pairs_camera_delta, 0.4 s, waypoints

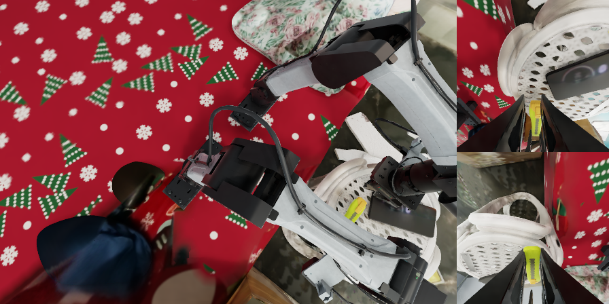R 244 205 577, 10 12 99, -72 -68 16, 24. L 344 86 593, -9 28 96, 74 66 -12, 26. Camera 1110, 0 -24 -97

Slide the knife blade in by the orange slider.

R: position x=+14 y=-11 z=+3 rotation rx=+2.8 ry=+0.5 rz=-5.6 grip=-24 | L: position x=-5 y=-5 z=-33 rotation rx=-2.7 ry=+4.7 rz=+2.3 grip=+1
